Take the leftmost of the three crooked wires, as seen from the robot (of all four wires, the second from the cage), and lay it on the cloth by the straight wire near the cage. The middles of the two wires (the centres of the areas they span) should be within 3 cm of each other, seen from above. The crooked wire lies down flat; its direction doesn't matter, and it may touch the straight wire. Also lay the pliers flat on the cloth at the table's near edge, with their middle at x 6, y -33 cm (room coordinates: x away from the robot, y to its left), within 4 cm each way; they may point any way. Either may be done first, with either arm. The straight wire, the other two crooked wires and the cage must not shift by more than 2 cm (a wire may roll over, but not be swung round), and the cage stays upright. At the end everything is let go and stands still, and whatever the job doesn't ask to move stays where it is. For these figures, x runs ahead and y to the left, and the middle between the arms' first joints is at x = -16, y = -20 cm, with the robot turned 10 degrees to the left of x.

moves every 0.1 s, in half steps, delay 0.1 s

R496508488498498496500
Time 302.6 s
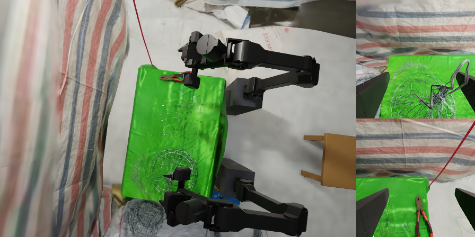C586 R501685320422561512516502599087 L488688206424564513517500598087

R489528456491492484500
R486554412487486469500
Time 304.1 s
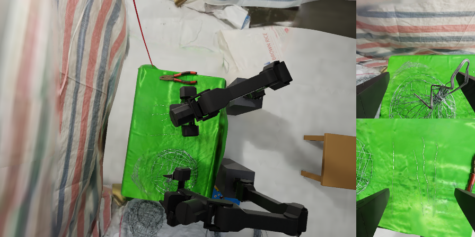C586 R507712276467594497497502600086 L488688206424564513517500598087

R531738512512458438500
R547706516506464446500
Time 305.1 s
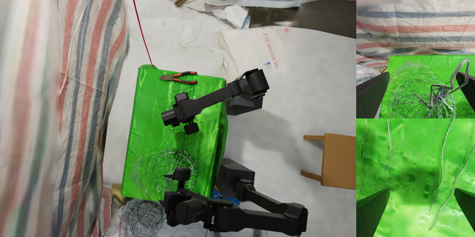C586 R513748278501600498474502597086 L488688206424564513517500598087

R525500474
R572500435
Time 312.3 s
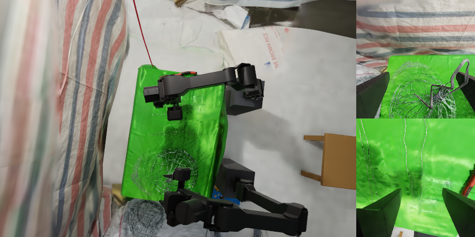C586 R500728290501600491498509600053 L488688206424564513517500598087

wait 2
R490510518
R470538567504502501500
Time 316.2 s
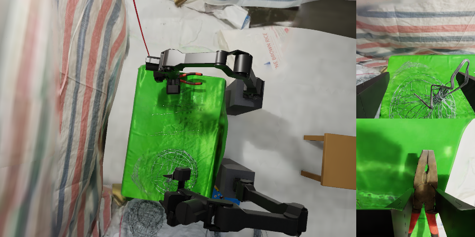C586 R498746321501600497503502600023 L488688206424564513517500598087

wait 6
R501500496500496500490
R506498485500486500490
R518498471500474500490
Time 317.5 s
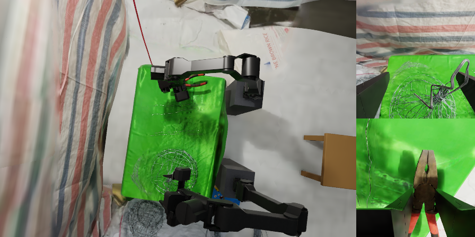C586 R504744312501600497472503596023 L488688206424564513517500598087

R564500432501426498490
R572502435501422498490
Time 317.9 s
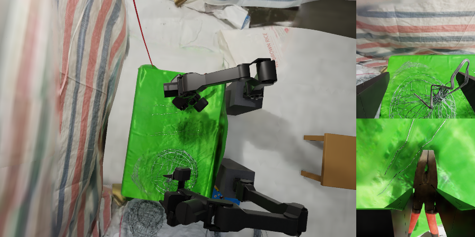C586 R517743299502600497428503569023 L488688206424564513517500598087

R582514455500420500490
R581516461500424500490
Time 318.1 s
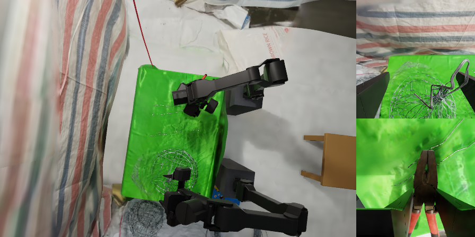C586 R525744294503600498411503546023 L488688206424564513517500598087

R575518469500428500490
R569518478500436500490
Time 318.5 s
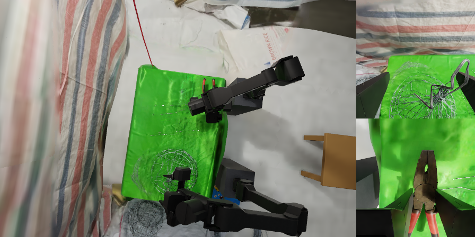C586 R539747288503600498400503499023 L488688206424564513517500598087

R536512493501466498490
R521508498500480500490
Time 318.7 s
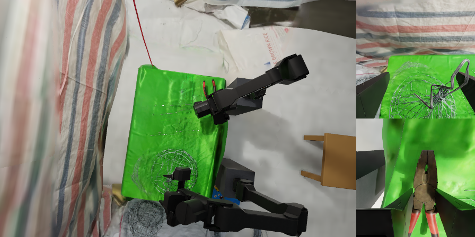C586 R543749287504600499401504484023 L488688206424564513517500598087

R510504500500492500490
hold
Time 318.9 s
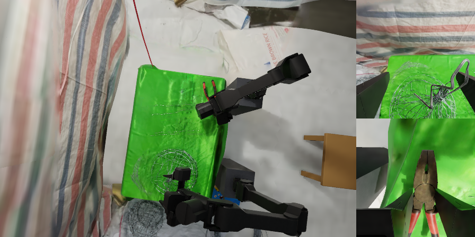C586 R545749287504600499402503479023 L488688206424564513517500598087

hold
hold
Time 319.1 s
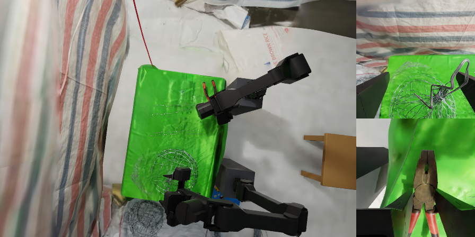C586 R545749287504600499402503478023 L488688206424564513517500598087

hold
R500512500
R500524500
R500526500
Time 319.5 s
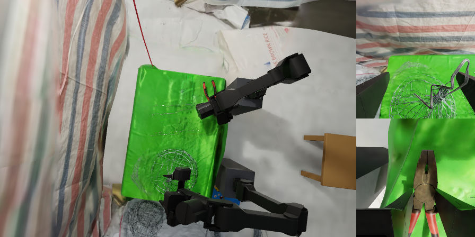C586 R545750287504600499402503478023 L488688206424564513517500598087

R500522500
R500516500
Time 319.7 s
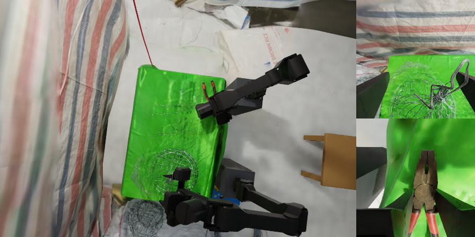C586 R545753287504600499402503478023 L488688206424564513517500598087

R500514500
R500506500500500500515
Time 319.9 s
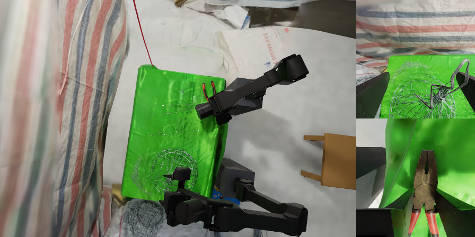C586 R545754287504600499402503478023 L488688206424564513517500598087

R500502500500500500514
R502502501500500500514
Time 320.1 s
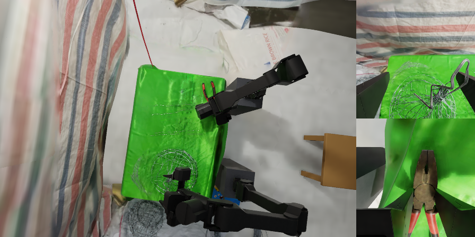C586 R545755286504600499402503478031 L488688206424564513517500598087

hold
hold
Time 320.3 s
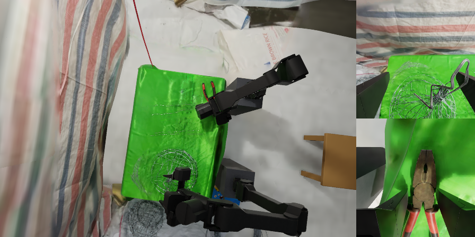C586 R545755287503600499402503478036 L488688206424564513517500598087

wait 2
R500476500
R500452500
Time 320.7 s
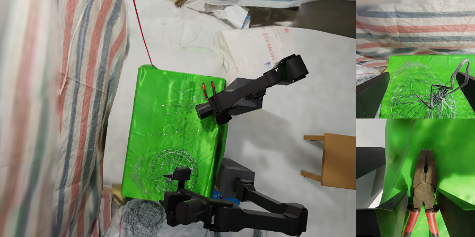C586 R545754286503600499402503478036 L488688206424564513517500598087

R498422499500500500524
R500408500500500500524
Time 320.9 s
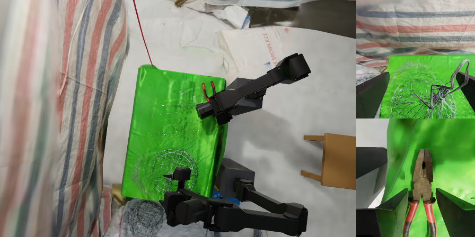C586 R545749286503600499402503478042 L488688206424564513517500598087

R500400500500500500531
R502400501500500500517
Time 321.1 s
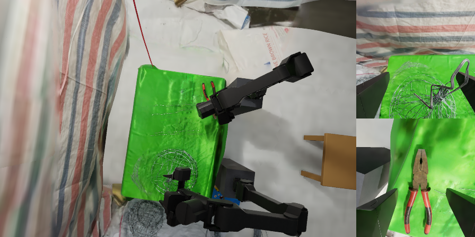C586 R545739286503600499402503478067 L488688206424564513517500598087

R500440500500500500509
R500480500
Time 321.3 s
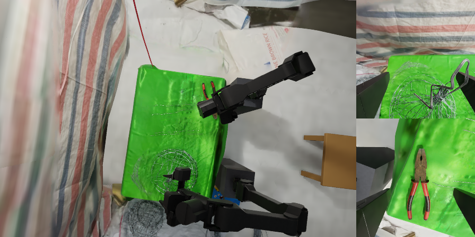C586 R545730287504600499402503478081 L488688206424564513517500598087

hold
hold
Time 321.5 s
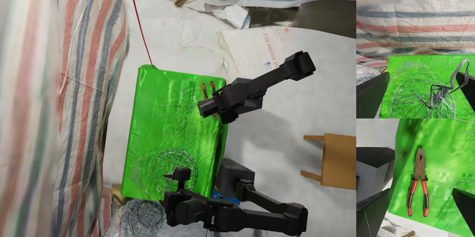C586 R545729286503600499402503478080 L488688206424564513517500598087

hold
hold
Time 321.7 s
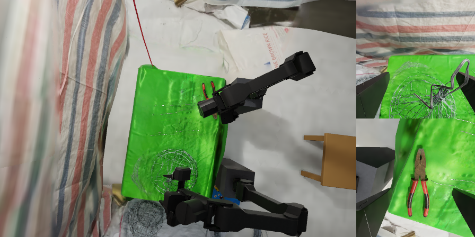C586 R545729286503600499402503478080 L488688206424564513517500598087

hold
hold
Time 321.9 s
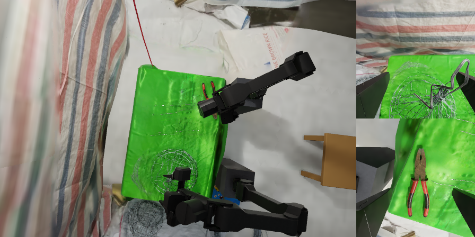C586 R545729287503600499402503478080 L488688206424564513517500598087

hold
hold
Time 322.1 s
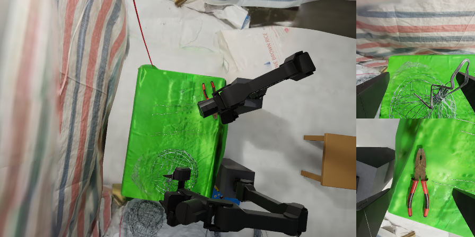C586 R545729287503600499402503478080 L488688206424564513517500598087

hold
hold
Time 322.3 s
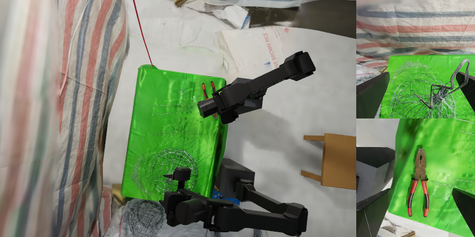C586 R545729287503600499402503478080 L488688206424564513517500598087

hold
hold
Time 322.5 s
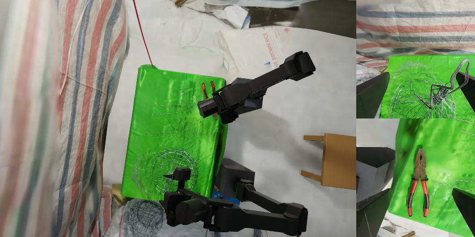C586 R545729287503600499402503478080 L488688206424564513517500598087

hold
hold
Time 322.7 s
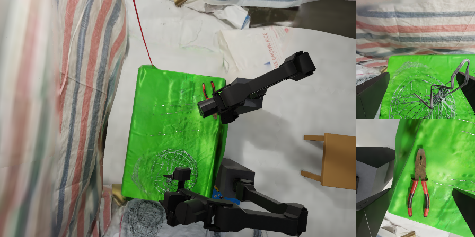C586 R545729287503600499402503478080 L488688206424564513517500598087

done
